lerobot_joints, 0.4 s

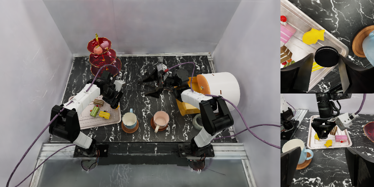R joints 22 94 51 56 -74 13, 293 -16 240, -9 99 5, 100 9 -2, 86. L joints -18 88 65 -51 15 16, 265 178 92, 17 -31 -93, -61 -78 15, 46. Camera -168 -4 953, 51 2 -86, 0 -100 -2
{"right_j1.pos": 21.7, "right_j2.pos": 94.1, "right_j3.pos": 50.9, "right_j4.pos": 55.8, "right_j5.pos": -74.1, "right_j6.pos": 13.2, "right_grip.pos": 91, "left_j1.pos": -18.2, "left_j2.pos": 88.4, "left_j3.pos": 65.2, "left_j4.pos": -51.4, "left_j5.pos": 14.7, "left_j6.pos": 15.6, "left_grip.pos": 49}

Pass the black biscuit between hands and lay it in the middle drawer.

{"right_j1.pos": 21.7, "right_j2.pos": 94.1, "right_j3.pos": 50.9, "right_j4.pos": 55.8, "right_j5.pos": -74.1, "right_j6.pos": 13.2, "right_grip.pos": 91, "left_j1.pos": -11.5, "left_j2.pos": 88.6, "left_j3.pos": 69.1, "left_j4.pos": -53.7, "left_j5.pos": 35.8, "left_j6.pos": 6.0, "left_grip.pos": 1}
